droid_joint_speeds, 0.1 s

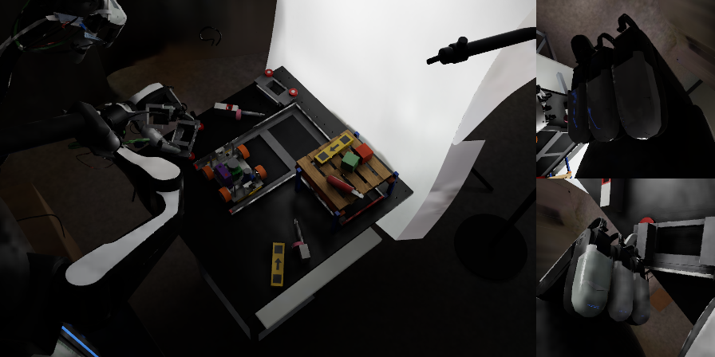R joints -24 -148 100 -89 -73 -28, 376 189 37, 26 -42 -87, -83 -55 2, 74, tips 34 120 72, 36 21 80, 23 74 6, 39 72 -7, 54 70 -20. L joints -42 -25 49 50 93 62, 306 417 193, -31 -28 -91, 85 34 -40, 85, tips 30 -129 77, 33 -18 81, 19 -74 13, 34 -73 -1, 48 -73 -14. Camera 27 -540 1142, 33 39 -86, 76 -65 0

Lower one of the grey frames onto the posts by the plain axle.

[0.20, 0.74, -0.94, 0.13, -0.08, 1.01, 0.48, 0.000, 0.000, 0.000, 0.000, 0.000, 0.000, 0.000, 0.000, 0.000, 0.000, 0.000, 0.000, 0.000, 0.000, 0.000, 0.58, -0.32, 0.04, -0.61, -0.24, -0.89, 0.04, 0.000, 0.000, 0.000, 0.000, 0.000, 0.000, 0.000, 0.000, 0.000, 0.000, 0.000, 0.000, 0.000, 0.000, 0.000]
